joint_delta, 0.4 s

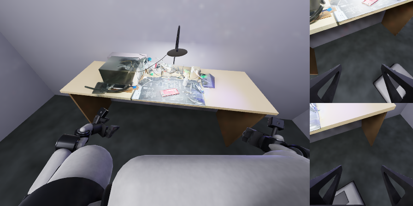R joints 47 21 56 -149 62 65 19, 313 -433 132, 61 -34 -71, -49 -87 -1, 89. L joints 41 48 34 -130 24 26 -45, 423 308 80, 64 -47 -61, -59 -81 0, 89. Torso joints 654. Base. Camera 63 61 632, 69 0 -72, 0 -100 1

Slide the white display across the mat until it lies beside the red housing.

R500500500500500500500499 L500500500500500500500501 B516488505
